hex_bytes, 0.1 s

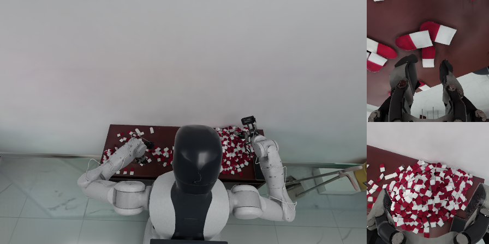R 394 1088 633, -21 57 79, 96 -3 27, 120. L -247 1376 528, 1 100 0, 80 -1 -60, 33. Camera 1403, 2 85 53, 100 -3 0

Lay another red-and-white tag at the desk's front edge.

80080080080080080000080D7FF827801802811BA6
